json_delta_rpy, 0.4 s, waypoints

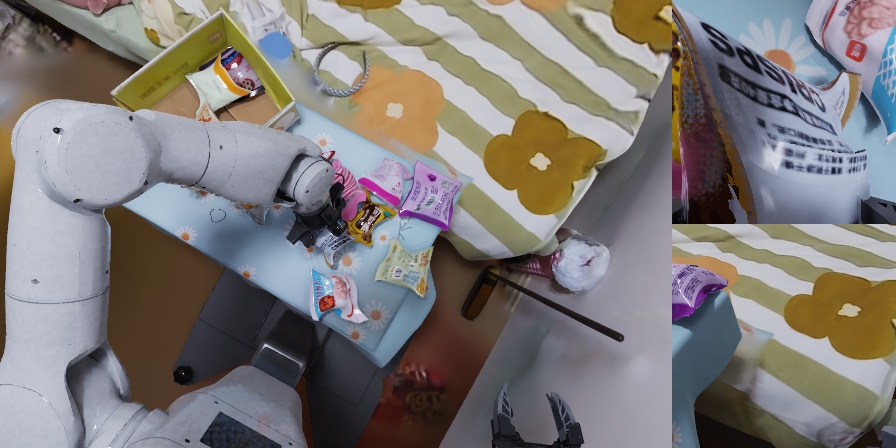R 250 -403 245, 75 32 -58, 39 -92 -1, 79. L 328 61 109, -23 -29 -93, -96 21 17, 57. Camera 314 22 1039, 4 2 -100, 49 -87 0

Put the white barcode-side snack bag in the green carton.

{"left": {"position": {"x": 14.6, "y": 79.3, "z": 54.6}, "rotation": {"roll": 8.6, "pitch": -7.0, "yaw": -22.6}, "grip": 0.68}}
